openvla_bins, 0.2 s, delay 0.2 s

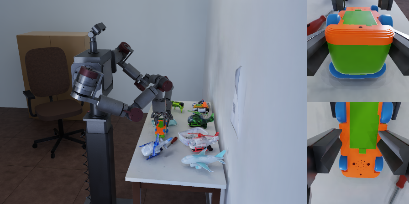R 46 143 1901, 6 79 62, 98 8 -19, 44. L 59 155 1945, -18 75 -63, -98 -7 20, 60. Camera 879, 0 -94 -34

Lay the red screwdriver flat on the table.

145 124 108 141 152 126 115 131 111 136 127 131 121 151
